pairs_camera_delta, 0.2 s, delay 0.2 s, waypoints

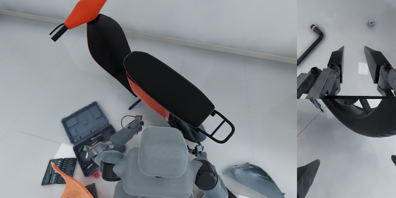R 403 412 1409, -14 -38 91, 98 -16 8, 101. L -78 227 1569, 10 -2 99, 98 15 -10, 29. Camera 1515, 0 -52 -86

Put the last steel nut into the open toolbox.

L: position x=+23 y=-19 z=+19 rotation rx=+0.0 ry=-0.1 rz=+0.3 grip=+1
